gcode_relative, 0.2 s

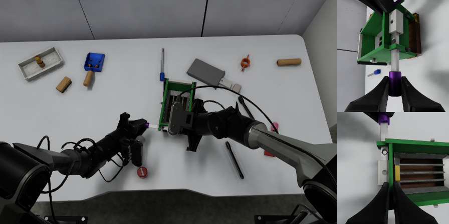R 291 -35 96, 25 45 -86, 97 -16 20, 5. L 303 86 77, 63 -60 -49, -56 9 -82, 17. Camera 9 2 853, 40 0 -92, -1 -100 -1

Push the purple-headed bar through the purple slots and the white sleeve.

T1 G91 G1 X0.0 Y0.0 Z0.5 A0.0 B0.0 C0.0 S0.0
T2 G91 G1 X0.5 Y-4.9 Z-0.1 A-0.4 B-0.2 C-0.8 S0.0
